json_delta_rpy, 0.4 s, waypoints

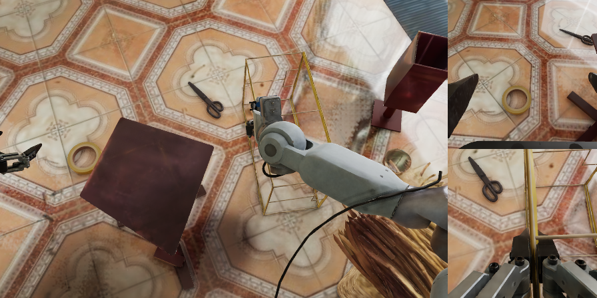R 632 -118 223, 62 4 -78, 6 -100 0, 5. L 543 439 386, 75 -34 -57, -39 -92 3, 101. Camera 103 17 1198, 42 -3 -91, -8 -100 0

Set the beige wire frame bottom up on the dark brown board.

{"right": {"position": {"x": 0.0, "y": 0.7, "z": 71.0}, "rotation": {"roll": 0.0, "pitch": -0.1, "yaw": -0.1}, "grip": 0.00}}
